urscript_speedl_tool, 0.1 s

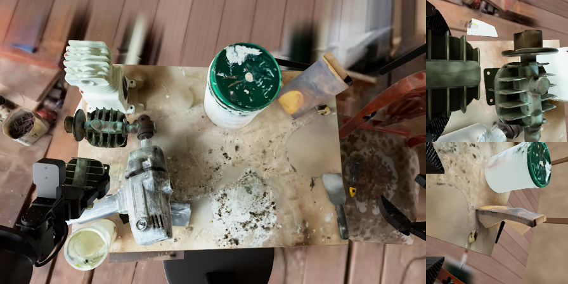R 508 604 11, -35 61 71, 90 0 44, 105. L -250 771 40, 8 84 53, 99 -2 -11, 88. Camera 859, 11 98 17, 99 -12 0

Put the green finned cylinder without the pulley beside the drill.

speedl(in_tool([0.000, 0.000, 0.000, 0.00, 0.00, 0.00]), a=5) # right
rq_move(1) # right
speedl(in_tool([-0.009, 0.002, 0.012, 0.00, 0.00, 0.00]), a=5) # left
rq_move(139) # left
